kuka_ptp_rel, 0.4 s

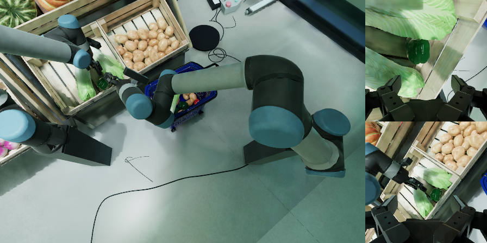R joints -104 -42 75 -173 -125 81, 215 235 787, 71 47 -53, -5 -71 -70, 85. L joints -215 -71 128 -136 -96 -3, 392 459 587, -21 2 -98, -51 -86 9, 81. Camera -221 -29 1475, 33 -1 -94, -1 -100 0

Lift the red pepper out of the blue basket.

R: GRIP(85.0)
L: PTP_REL {A1 2.34, A2 -3.07, A3 4.39, A4 -14.37, A5 -8.85, A6 2.84}
L: GRIP(80.5)
